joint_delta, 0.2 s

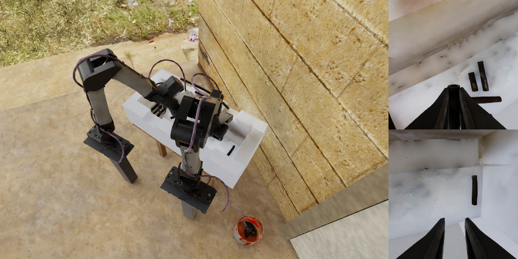R joints 11 90 44 -41 16 19, 250 -211 485, 10 -26 -96, -16 -96 24, 25. L joints -33 99 40 1 6 -1, 302 -3 474, 39 -37 -84, -56 -82 10, 12. Camera -252 -374 1401, 45 26 -85, 50 -87 0

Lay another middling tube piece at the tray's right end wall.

R574507529479470645501 L537457487452432432497
